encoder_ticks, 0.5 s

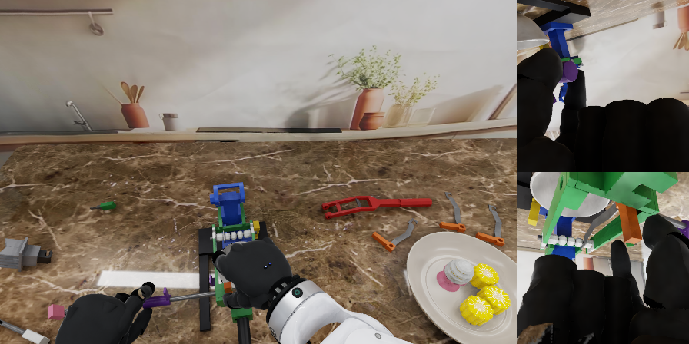R joints -71 -52 25 -115 -52 26 6, 363 41 137, -4 71 -70, -98 -15 -10, 25, tips 5 -130 199, 15 -160 189, -25 -133 94, -8 -135 88, 8 -125 80. L joints 118 -51 -67 -100 72 16 48, 346 174 103, 51 -64 -57, 80 11 59, 13, tips -1 138 196, 5 154 185, -23 131 94, -13 128 84, 4 124 76. Camera 160 -10 625, 69 0 -73, 0 -100 0
1243,1457,2334,744,1454,2348,2118,25,5,-130,199,15,-160,189,-25,-133,94,-8,-135,88,8,-125,80,3394,1471,1287,916,2865,2232,2596,13,-1,138,196,5,154,185,-23,131,94,-13,128,84,4,124,76

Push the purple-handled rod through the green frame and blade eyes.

1242,1445,2328,759,1449,2348,2113,12,8,-134,197,17,-156,186,-25,-133,94,-8,-135,88,8,-125,80,3394,1471,1287,917,2864,2232,2597,0,-1,138,196,5,154,185,-23,131,94,-13,128,84,4,124,76
